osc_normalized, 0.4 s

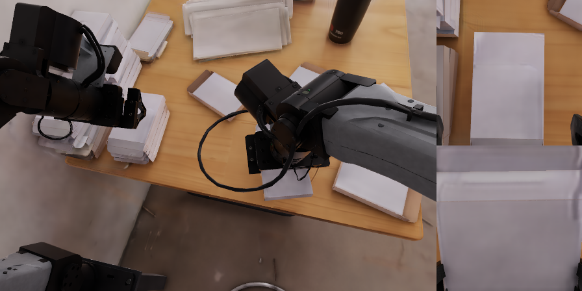R 288 -31 73, 25 3 -97, 25 -97 3, 86. L 307 291 147, 48 1 -88, 1 -100 0, 97. Camera 63 1 546, 43 18 -88, 20 -98 -10

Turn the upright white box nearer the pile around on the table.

[0.044, -0.026, -0.082, -0.001, 0.001, 0.461, -0.70, 0.045, -0.025, 0.141, -0.001, 0.002, -0.043, -0.99]
